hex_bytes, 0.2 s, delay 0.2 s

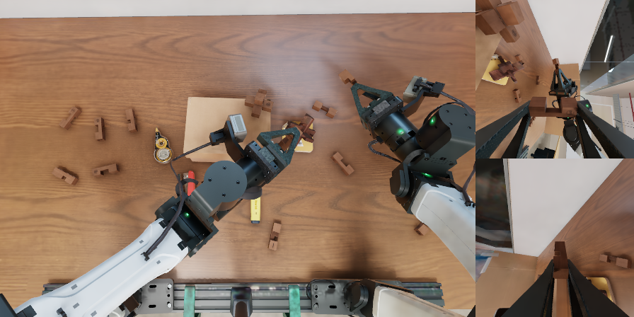R 242 521 274, -44 25 86, 47 88 -1, 18. L 87 490 157, 73 21 65, 19 -98 11, 61. Camera 705, -1 97 25, 100 1 0

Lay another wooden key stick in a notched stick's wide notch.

6CA7797C38F87608FBFFF83981B80971C82A7D7C66
